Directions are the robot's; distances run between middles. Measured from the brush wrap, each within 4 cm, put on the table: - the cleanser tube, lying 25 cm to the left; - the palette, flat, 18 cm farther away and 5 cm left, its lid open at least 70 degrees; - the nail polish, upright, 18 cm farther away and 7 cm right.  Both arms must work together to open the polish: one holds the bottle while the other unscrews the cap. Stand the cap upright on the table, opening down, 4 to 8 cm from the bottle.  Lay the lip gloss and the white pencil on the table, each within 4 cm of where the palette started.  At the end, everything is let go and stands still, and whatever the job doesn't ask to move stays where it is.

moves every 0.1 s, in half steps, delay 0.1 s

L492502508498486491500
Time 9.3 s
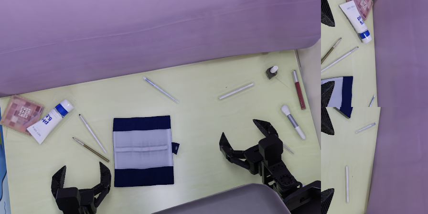C579 R553751291468559574592502539095e604661179 L444751265491557582599501511095e459663143

L486506515497474481500
L482502524497468479494e503520519
L477500525497466479494e489520520
L483500527497470479493
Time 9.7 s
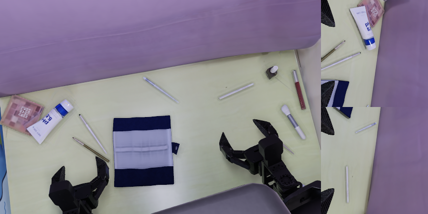C579 R553751291468559574592502539095e604661179 L441753268482562576594488532092e462666146

L485502527497470479495
L479502526497468479495e505524528
L477500527497466479500e493524529
L479502526497470481495
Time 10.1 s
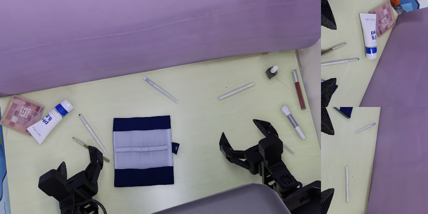C579 R553751291468559574592502539095e604661179 L437754272475568569581475553086e465671151

L483502527497468479500
L479502526497466479494
L477502525497466479500e491524537
L478504523497468479495e477522535
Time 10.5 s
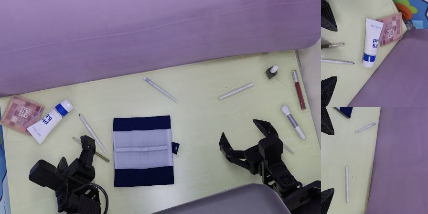C579 R553751291468559574592502539095e604661179 L434755276471574561560465572081e468676158

L478506523495470480500
L482504524496468476495
L479502526498468477500e495522544
L475504525497466479500e484520541
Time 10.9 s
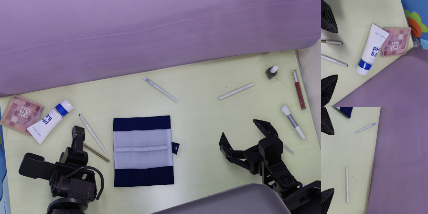C579 R553751291468559574592502539095e604661179 L431757280472581551536459584076e467680166

L478506523497468481500
L485506527497470479500
L482506524495468478500e490518549
L477504525495466478500e480516547
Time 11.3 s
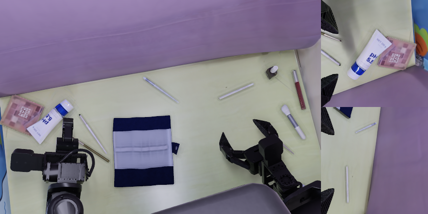C579 R553751291468559574592502539095e604661179 L427758283474587542509459591075e466683175

L479504526497468479500
L483504527497468479500
L482504524495466478500e484510550
L482504524497468479500e477508550
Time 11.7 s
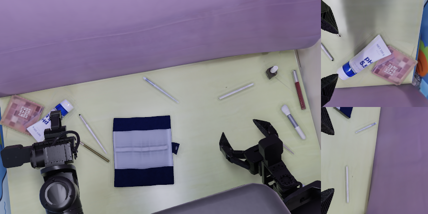C579 R553751291468559574592502539095e604661179 L424760287480592533480463591075e464686185

L481504526497470479500
L482506524495468478500
L479504526495466478500
L482504524497470481500e474500547
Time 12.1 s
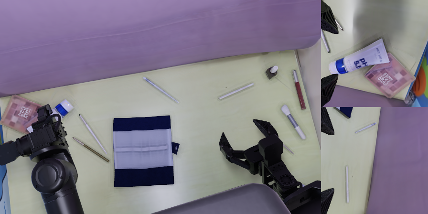C579 R553751291468559574592502539095e604661179 L420761291488596526455472585075e461687195

L485502521498474483500e470498538
L486502515497480487500
L493500511498490493500
L494500509500490492500
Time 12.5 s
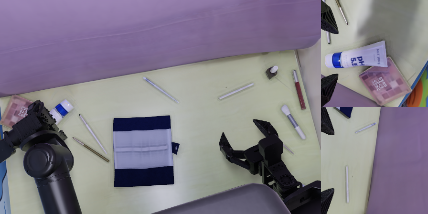C579 R553751291468559574592502539095e604661179 L418762294493597523441478578075e457687202

L494504509499486489500e466496514
L489504510497482487500e458494521
L487502511496486491500
L496500509499492496500
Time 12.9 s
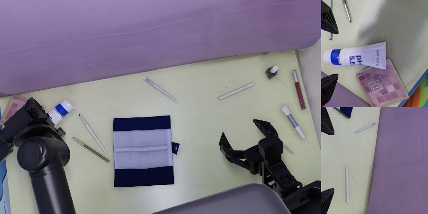C579 R553751291468559574592502539095e604661179 L416762296499598521432484571075e453686205

L499498504e489498503
Le490498498
hold
hold
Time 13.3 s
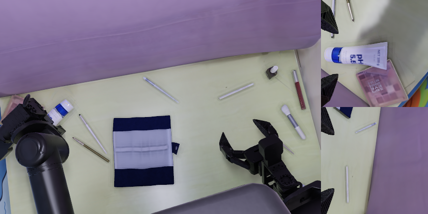C579 R553751291468559574592502539095e604661179 L416762296499598521431484570075e451686207

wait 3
L498526508
L497550514500502500500
L499560514e471492524
L496556516498504500500e465490526
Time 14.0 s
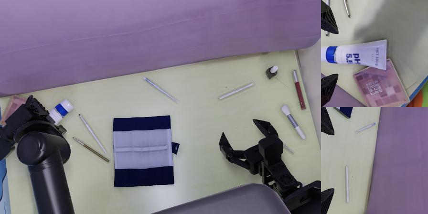C579 R553751291468559574592502539095e604661179 L416770298500598522431484571075e450685209

L491544510
L498532510
L501516506500500498460
L503504503500500498460e487496503
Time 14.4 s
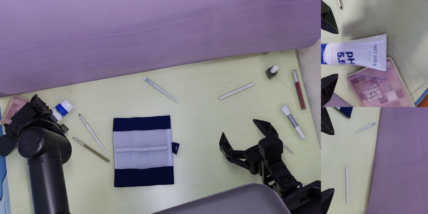C579 R553751291468559574592502539095e604661179 L415777300499598521432484572070e446684212

L500500502500500500460e488498499
L496498501500500502460
L500498502500500500460
L498498501500500500460
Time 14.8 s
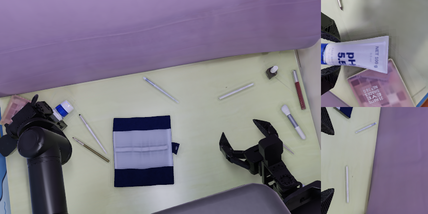C579 R553751291468559574592502539095e604661179 L415777300499598521432484572045e445684212

L500498502500500500460
L500476502
L500454502
L497444503
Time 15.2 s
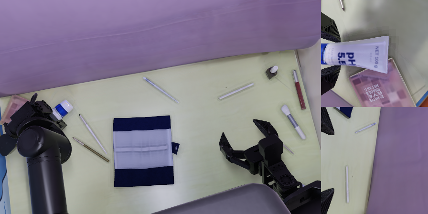C579 R553751291468559574592502539095e604661179 L415773300500598521432485572045e444684211

L499446498e472496479
L501468496e475496484
L499490498
L505502495
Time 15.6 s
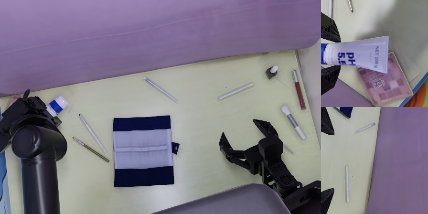C579 R553751291468559574592502539095e604661179 L415765301499598521432484572045e442683209

L503502497
L503502497
L501502496
hold
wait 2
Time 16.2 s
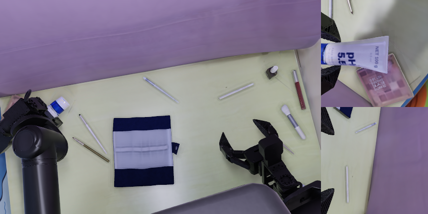C579 R553751291468559574592502539095e604661179 L415766300499598521432484572045e441684207

hold
L513502472503512497490
L526506447506524493490
L519510439503522495490
L519510439503522495490
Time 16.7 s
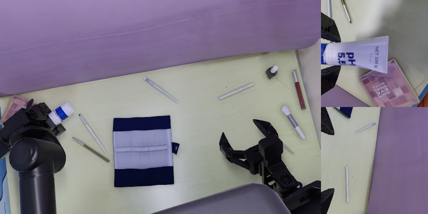C579 R553751291468559574592502539095e604661179 L419767292506597523441485579045e439683198

L525506440506528493490e469484426
L518508443503522497490e470484437
L517508440502522499490
L533508440505528497490
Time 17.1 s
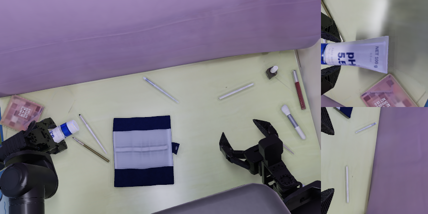C579 R553751291468559574592502539095e604661179 L425767283514596525455484588045e435681186

L524510438502524499490
L523508440499522504490
L527506439498524508490
L532506438496524507490
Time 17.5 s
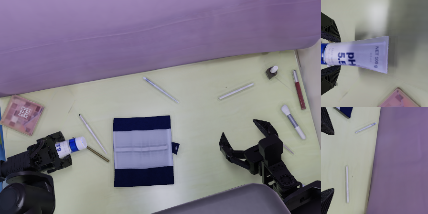C579 R553751291468559574592502539095e604661179 L430769270516596522472483594045e432677176

L534508436496524507490
L530508444498524508490
L528508451499520506490
L522506460499516506490e506490475
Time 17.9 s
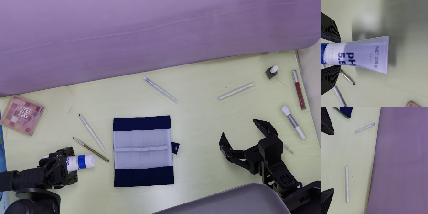C579 R553751291468559574592502539095e604661179 L436770259514597518488484598045e431674169

L517512473499510504490e510496484
L513516482500506500490
L507518487
L502512490
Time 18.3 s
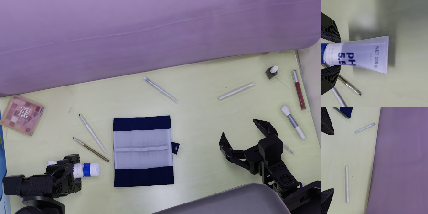C579 R553751291468559574592502539095e604661179 L438773255513598517493484598045e431673166

L501512494
L500514500
L500518500
L499516504
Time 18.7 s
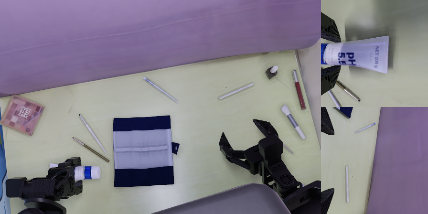C579 R553751291468559574592502539095e604661179 L438775254513598516494484599045e431673166

L499512504
L499506504500500500526
L501502504500500500526
L501500504500500500524
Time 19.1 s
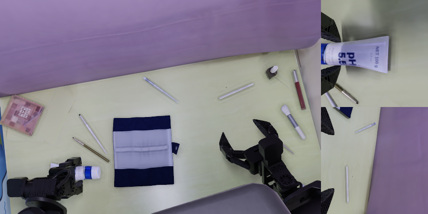C579 R553751291468559574592502539095e604661179 L438777254513598516494484599057e432673167

L501502502500500500512
hold
hold
hold
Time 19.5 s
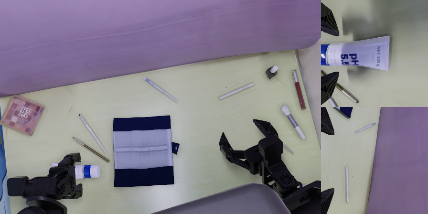C579 R553751291468559574592502539095e604661179 L438777255513598516494484599069e431673166

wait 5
L497474495
L494450492
L488438489
L487438486
L492462490
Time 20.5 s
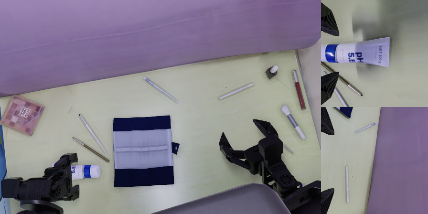C579 R553751291468559574592502539095e604661179 L437766253514598517494484599069e430671163

L495486495
L499500496
hold
hold
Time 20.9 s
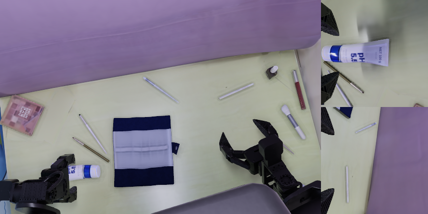C579 R553751291468559574592502539095e604661179 L437765253513598516494484599069e429669162

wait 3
L498500501501502502500e500500500
L492500506503504505500e500500502
L486502517506506510500e497502505
L477502527509510515500e498504508
L475502535512514517500e498504510
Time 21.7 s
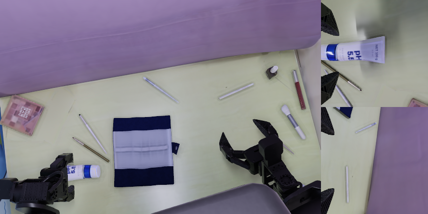C579 R553751291468559574592502539095e604661179 L434765255507598519499481598069e429669162

L471500542515518522500e497506512
L470500548517522525500e497506514
L470498554516526527500e494506517
L469496558518530529500e493506519
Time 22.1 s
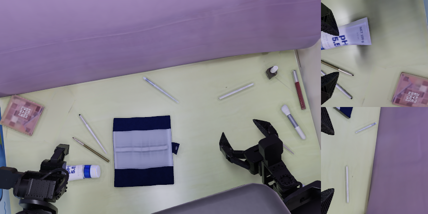C579 R553751291468559574592502539095e604661179 L427764264494595530518472594069e428670165

L472492563519532531500e493506519
L476490562519534533500e495508519
L482490564517540533500e495508521
L489492561514542534500e492508523
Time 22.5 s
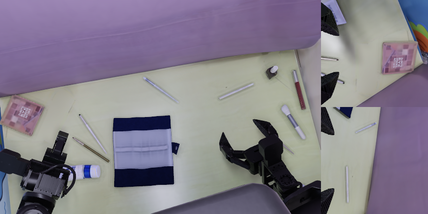C579 R553751291468559574592502539095e604661179 L422762277482587546548468581069e427671168

L490492559514544536500e492506525
L501494556510546535500e492506525
L500498549506546534500e492506525
L503502548504548536500e493506527
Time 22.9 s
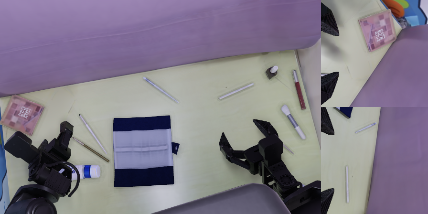C579 R553751291468559574592502539095e604661179 L420761288477577559579479558069e426673173

L501506539502548535500e494506525
L502512533498546534500e492504525
L496516524495544536500e492504525
L493518521491544535500e492504525
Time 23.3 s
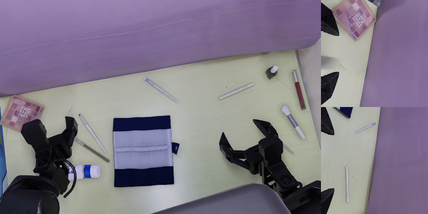C579 R553751291468559574592502539095e604661179 L419762295478571566596503528069e424673177

L486522513489540534500e492502525
L479520511487536534500e492502525
L476522504486534532500e492502523
L470518505486530532500e493502521
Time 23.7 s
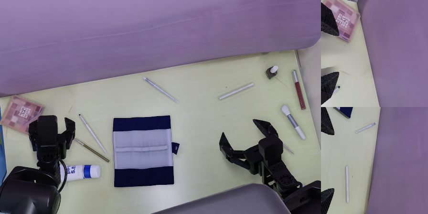C579 R553751291468559574592502539095e604661179 L415766297479572566596528500069e423674182

L463516499484526531500e493500521
L463514499485522527500e495500519
L461510501486520525500e496500517
L461508499486516523500e496500517
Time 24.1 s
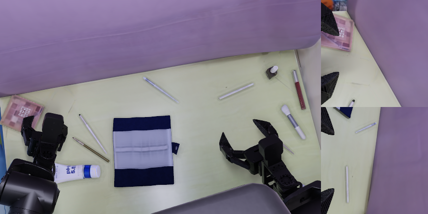C579 R553751291468559574592502539095e604661179 L407769296474574563586547481069e422674185

L463504499488512522500e494500515
L467502498489510518500e497500512
L476500498492508515500e498500510
L482500500495506511500e499500506
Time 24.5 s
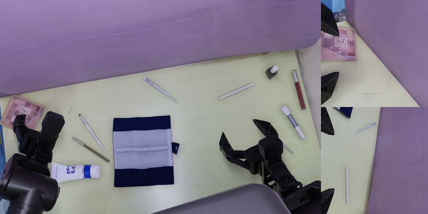C579 R553751291468559574592502539095e604661179 L401769296469574560578556472069e421674187

L490502500497504505500e499500506
L494502499e499500504
hold
hold
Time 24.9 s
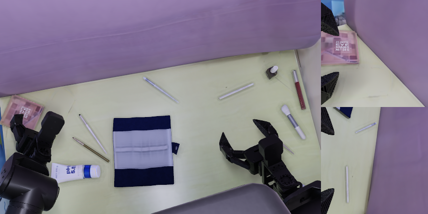C579 R553751291468559574592502539095e604661179 L399769296468574559576557470069e421674188

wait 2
L493512502498500501480
L489518503498500501480
L491520504498500500484
L495516503498500500493
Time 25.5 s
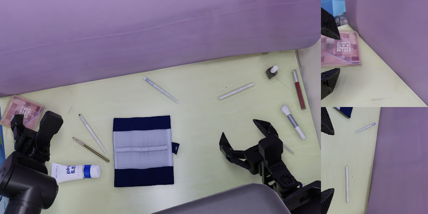C579 R553751291468559574592502539095e604661179 L397771296467575558576557469052e421674190

L499514504
L505514503
L504512501
L504510501
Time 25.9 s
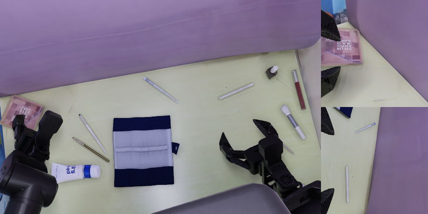C579 R553751291468559574592502539095e604661179 L396774296467575558576557468050e422675191

L503508503
L506508501
L504506501
L503504503
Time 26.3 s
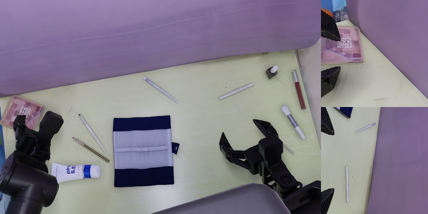C579 R553751291468559574592502539095e604661179 L397775296467575557576557468050e422675192

hold
hold
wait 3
L502504499
L502506499
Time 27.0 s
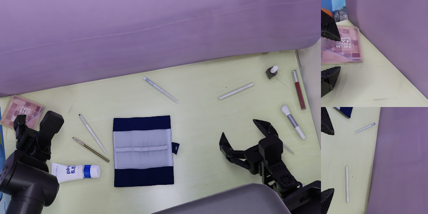C579 R553751291468559574592502539095e604661179 L397775297467575558576557469050e423675192

L500506498
L501504496
L501504494
L501504496
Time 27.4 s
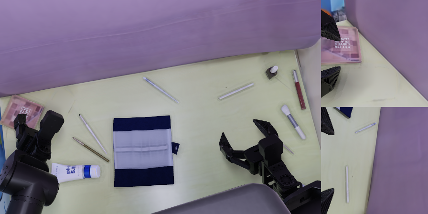C579 R553751291468559574592502539095e604661179 L397775298467574558575558469050e423676192

L501504496
L501504496
L501504496
L501504496
L501504496
L501504496
L501504496
L501504496
L501504496
L501506496
L501508496
L501508496
L501508494
L502508492
L502508492
L502508492
L502508492
L502508492
L502508492
L502508492
L502508492
L502508492
L502508492
L502508492
L499500494
L498492493498496500500
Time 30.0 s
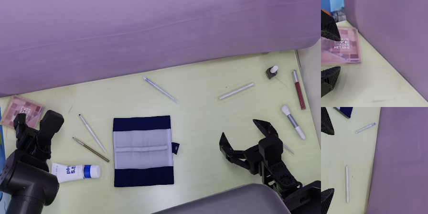C579 R553751291468559574592502539095e604661179 L396775298467574559575558469050e423676192

L495494495
L491494504
L488494507
L486496507
